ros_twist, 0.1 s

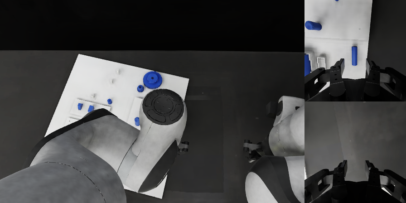R 357 -264 158, 0 0 -100, -24 -97 0, 36. L 403 -28 70, 0 -2 -100, -21 -98 2, 43. Camera 236 -2 822, 38 -1 -93, -1 -100 0

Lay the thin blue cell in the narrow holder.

right_twist: {linear: {x: 0.000, y: 0.000, z: 0.000}, angular: {x: 0.00, y: 0.00, z: 0.00}}
right_gripper: {position: 0.036}
left_twist: {linear: {x: -0.002, y: -0.002, z: -0.004}, angular: {x: 0.00, y: 0.00, z: 0.00}}
left_gripper: {position: 0.043}
